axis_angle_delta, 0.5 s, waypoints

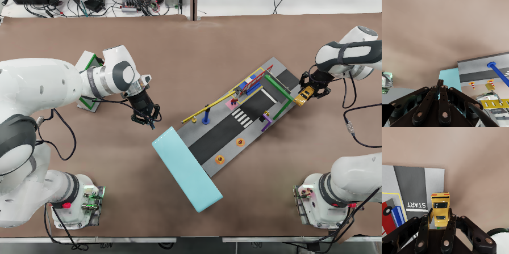R 419 -505 99, -18 19 -97, -71 -70 0, 43. L 255 191 135, -50 -26 -82, 43 -90 2, 0. Camera -80 21 1045, 34 1 -94, 0 -100 -1

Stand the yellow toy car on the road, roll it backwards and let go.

right position: 4.7 6.5 -0.7; rotation: 0.14 0.28 -0.95 3.2; gripper: 0.3
left position: 0.0 0.0 0.0; gripper: 0.0
